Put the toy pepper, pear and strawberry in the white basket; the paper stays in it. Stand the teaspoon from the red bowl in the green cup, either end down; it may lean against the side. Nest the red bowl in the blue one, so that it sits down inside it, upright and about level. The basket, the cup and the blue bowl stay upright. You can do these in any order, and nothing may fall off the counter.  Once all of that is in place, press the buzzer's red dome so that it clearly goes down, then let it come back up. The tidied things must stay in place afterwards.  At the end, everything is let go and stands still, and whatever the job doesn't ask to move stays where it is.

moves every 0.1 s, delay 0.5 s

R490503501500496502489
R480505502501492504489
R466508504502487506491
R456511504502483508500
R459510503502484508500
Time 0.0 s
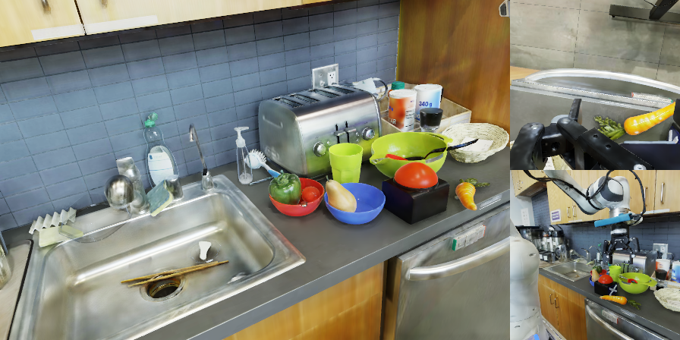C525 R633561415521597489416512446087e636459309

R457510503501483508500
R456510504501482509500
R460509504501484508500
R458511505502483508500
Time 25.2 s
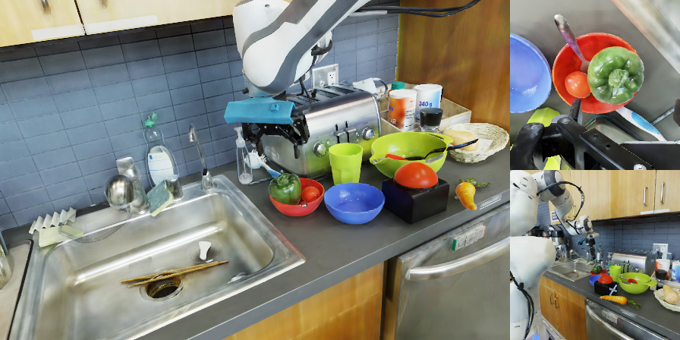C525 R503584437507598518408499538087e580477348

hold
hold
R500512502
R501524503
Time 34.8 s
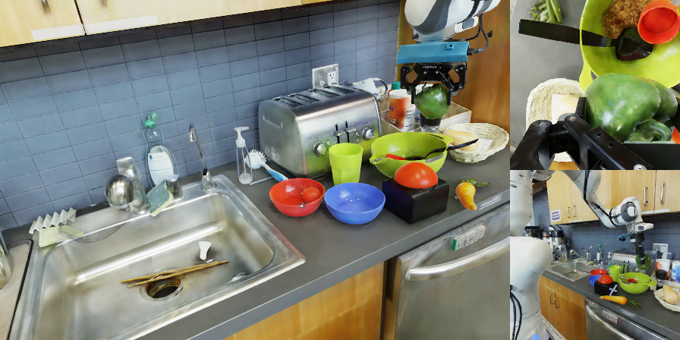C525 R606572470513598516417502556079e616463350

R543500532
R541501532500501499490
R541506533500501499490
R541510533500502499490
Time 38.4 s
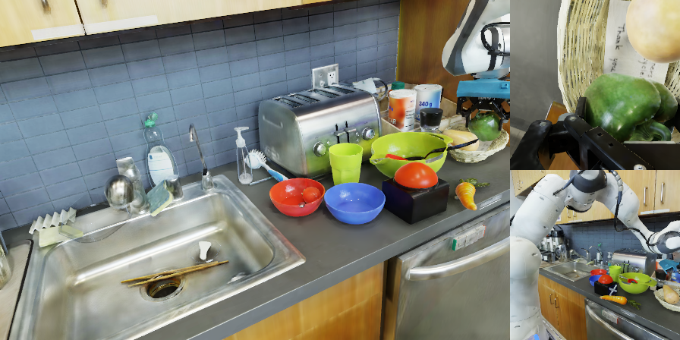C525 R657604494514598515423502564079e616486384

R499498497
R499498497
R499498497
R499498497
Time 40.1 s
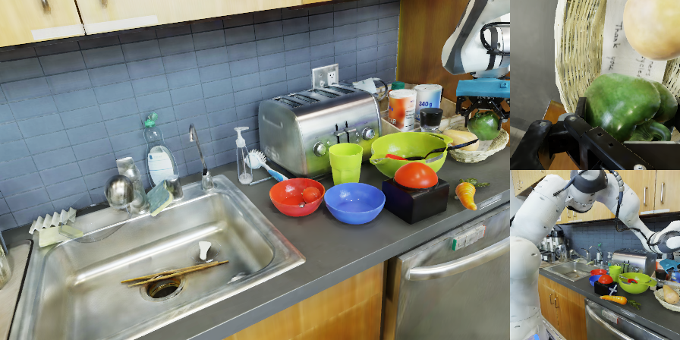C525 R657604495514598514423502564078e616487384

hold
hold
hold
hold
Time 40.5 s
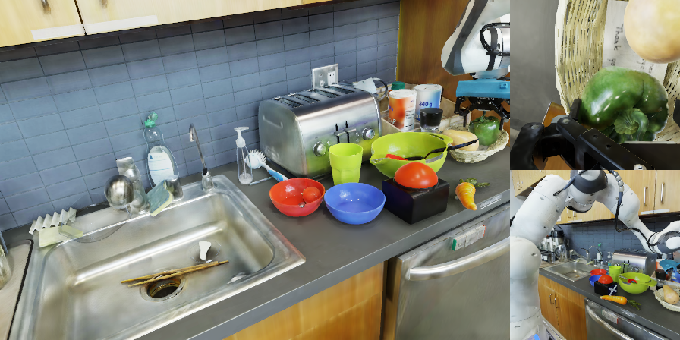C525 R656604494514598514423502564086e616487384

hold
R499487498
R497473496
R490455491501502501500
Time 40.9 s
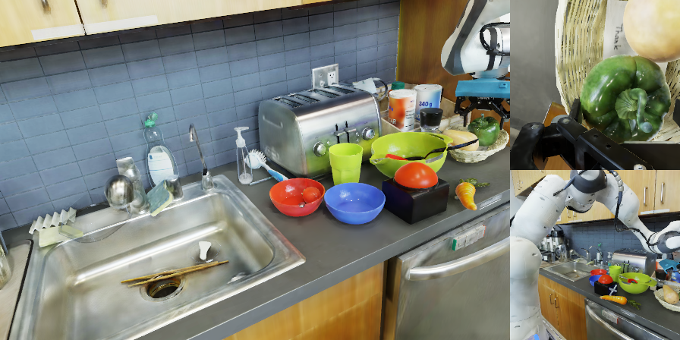C525 R656604494514598514423502564086e616486384

R483442486501504502500
R468443479500506503471
R456449473500508504471
R450466471500508504472
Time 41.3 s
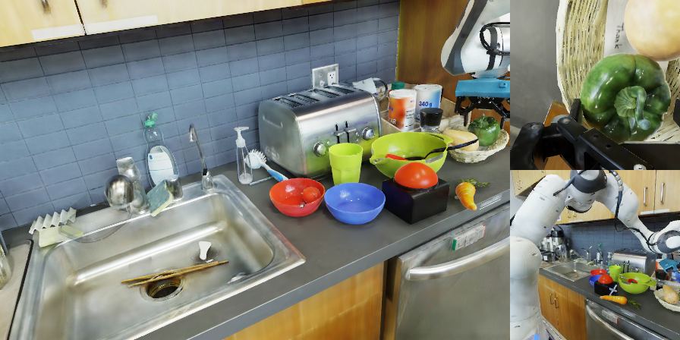C525 R657603494515598514424503564086e615486383

R449480471500507503483
R455490474500506502494
R458496476500506502500
R459498478500506502500
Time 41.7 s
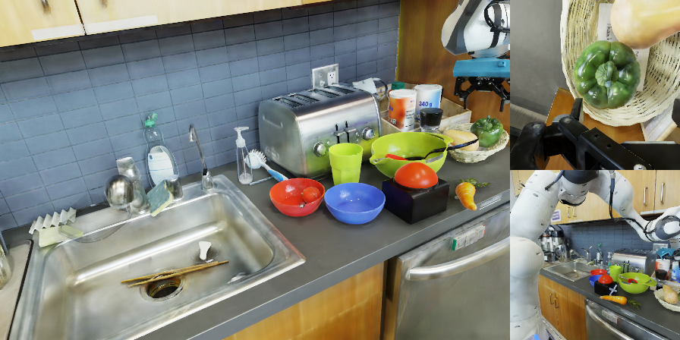C525 R652587492516597515426501568079e614479376

R460498480500506502500
R459497481501506502500
R458496481501506502500
R459496482501506501500
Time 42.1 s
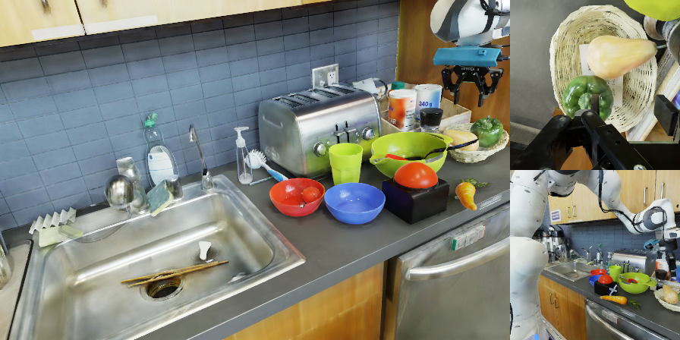C525 R637580485515598515432499573057e612471366

R459496482501506502500
R458496482501506502500
R460496482501506502500
R459496482501506502500
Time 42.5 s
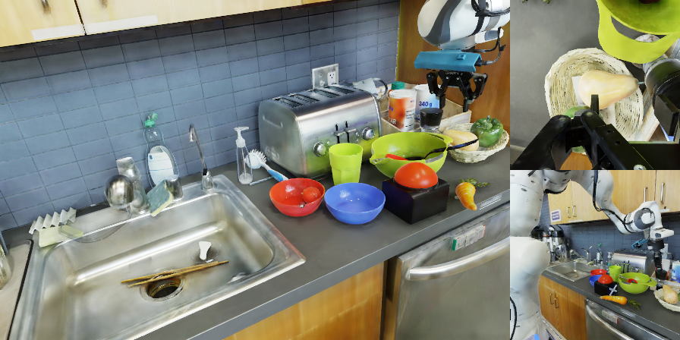C525 R624581479514598514436498577057e611469361

R458496482501506502500
R459496483501506502500
R458496482501506502500
R457496482501506502500
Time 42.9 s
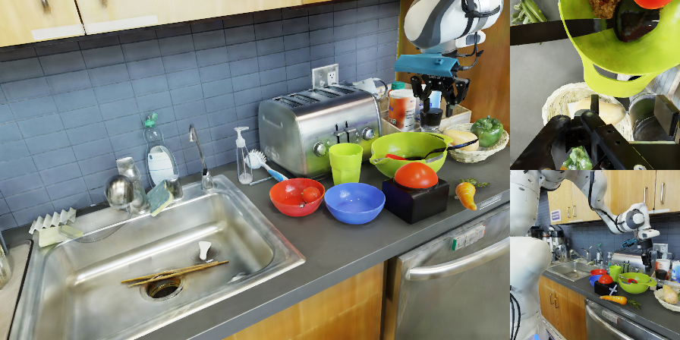C525 R610581474514598514441497581057e610467357

R458496482500506501500
R457495482500506501500
R456495482500506501500
R457495483500506502500
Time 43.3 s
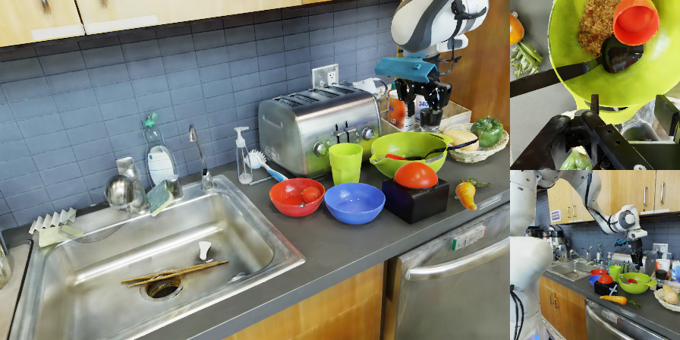C525 R598581469514598515447495584057e609466354

R456496483500506502500
R456496483500506502500
R458495485500506501500
R457495485500506501500
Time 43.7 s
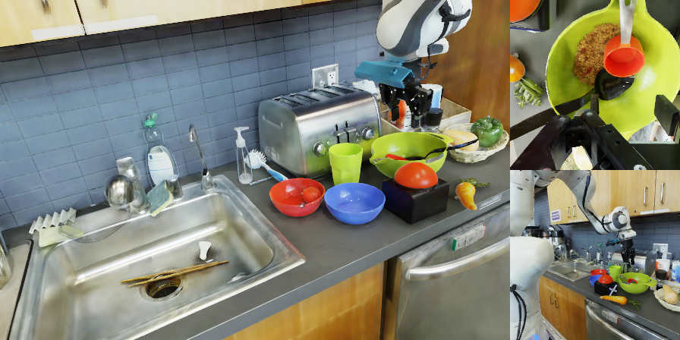C525 R583581463514598515453494588057e607465351

R456494486501507501500
R456494488501506501500
R455495488501506500500
R454497489500506500500
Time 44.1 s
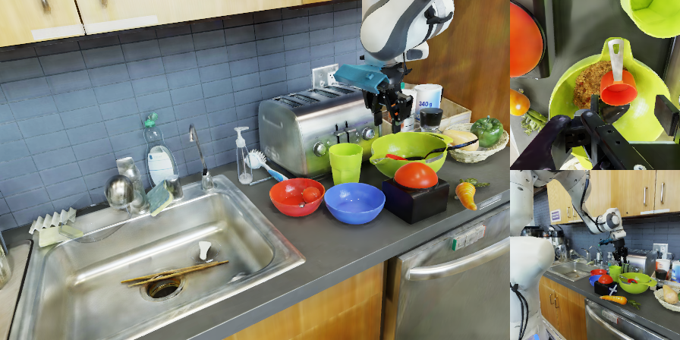C525 R572581458513598514458492590057e605465350

R455499491500507500500
R454503492500507500500
R452507492500507500500
R452509493500507500500
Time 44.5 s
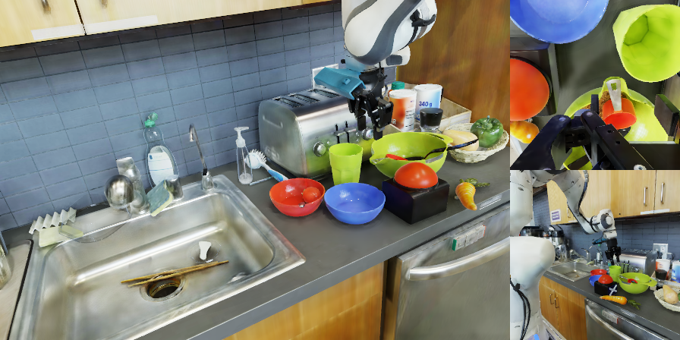C525 R557581451512598515464490593057e603465348

R450513492500507500500
R450515492500507500500
R452516493499507500500
R463513497499505500500
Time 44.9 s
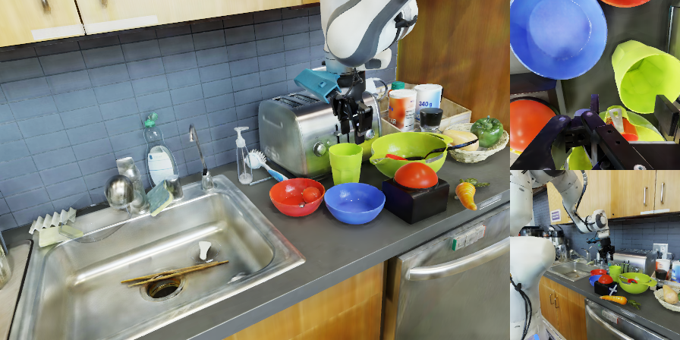C525 R547580447511598515469489595057e600466347

R467513500499504500500
R471512501
R472511500
R473511500
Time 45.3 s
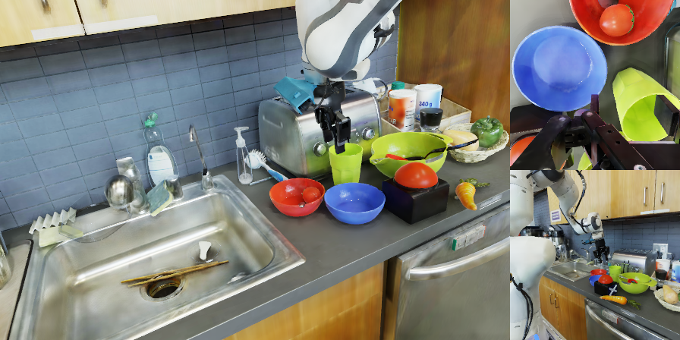C525 R535583442512598516475488596057e594468347

R475510500
R478509500
R480509500
R480508500
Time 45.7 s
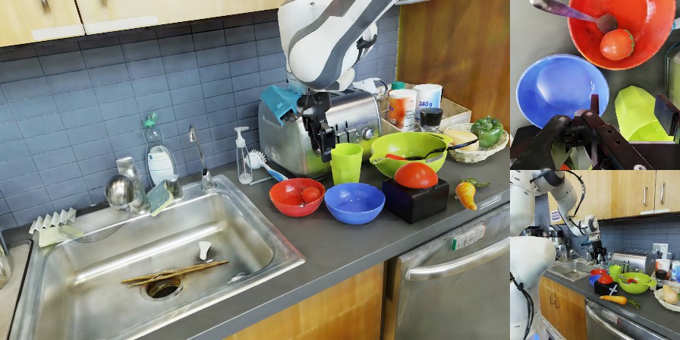C525 R528586440513598516478487597057e589470347

R480508500
R481508500
R483507501
R486506502
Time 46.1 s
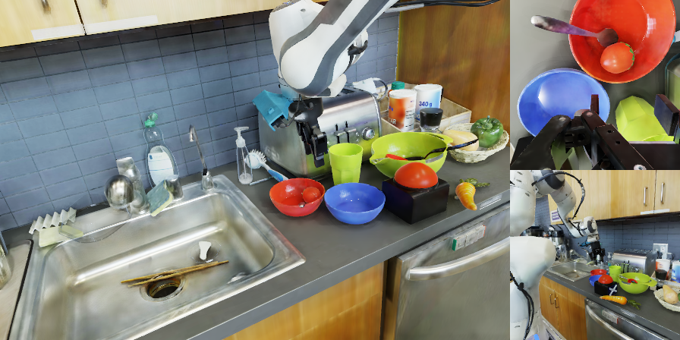C525 R524588439513598516478487597057e586472347

R487505503
R488504502
R489504502
R490503503
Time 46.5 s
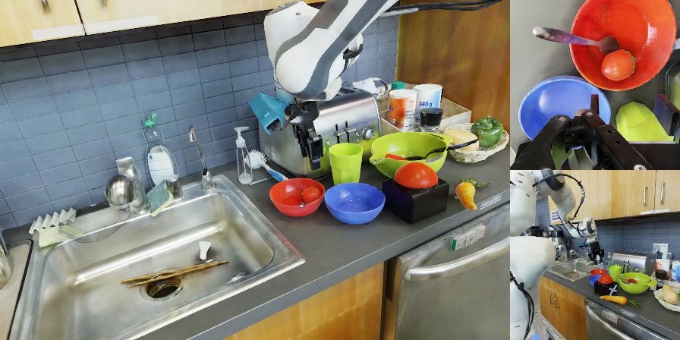C525 R521589439513598516478487597057e585473347

R493503503
R496502503
R499501503
R501499502
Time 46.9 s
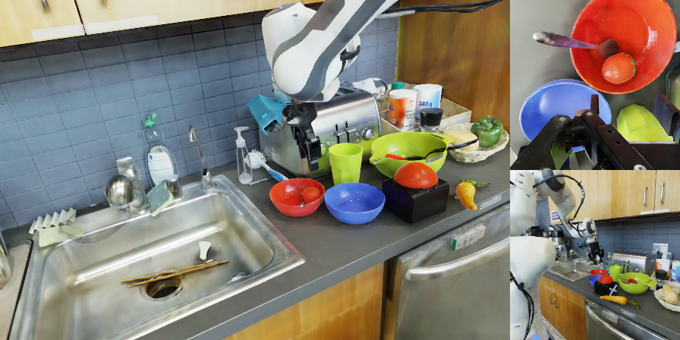C525 R520590438513598516479487597057e584474348

R502498501
R502498499
R501498498
R501499497
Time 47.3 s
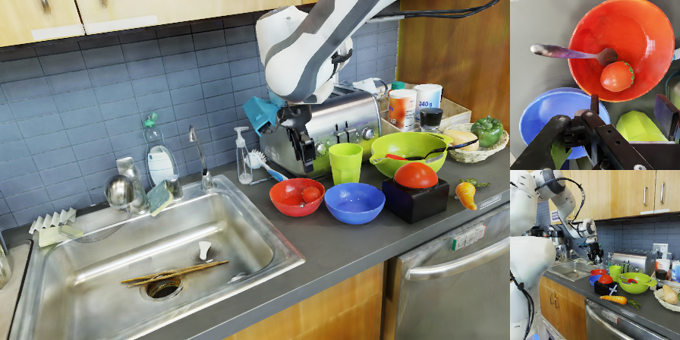C525 R517591439513598515480488597057e582475348

R501499497
R501498498
R501498498
R502498498
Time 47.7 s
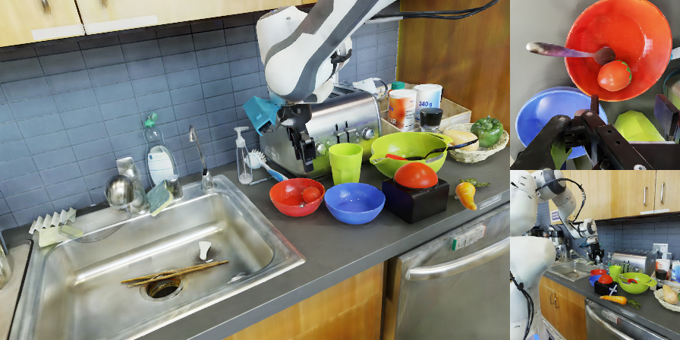C525 R518591440513598515479488597057e582476349

R502499498
R502499498
R502500498
R502500498
R502501498
R501501499
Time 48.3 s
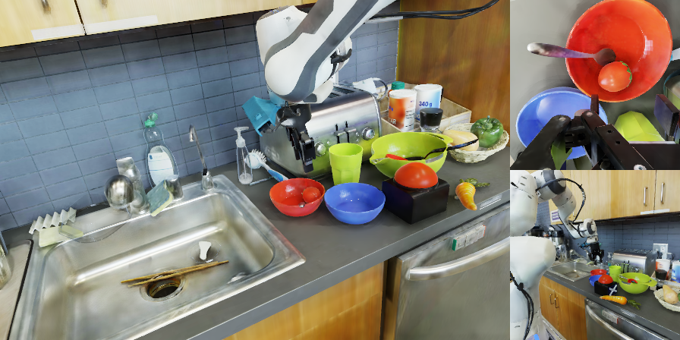C525 R517590440513598515479488597057e582476349

hold
hold
hold
hold
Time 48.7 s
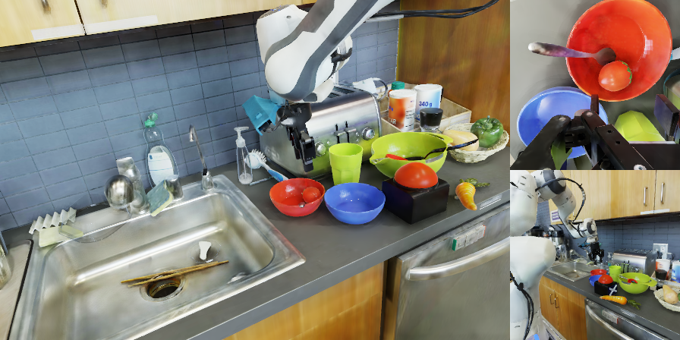C525 R518590439513598514479489597057e582476349

R501511502500498501500
R502523504500497501500
R503536507500496501500
R503545510501496500500
R501537510501497500500
R499537511
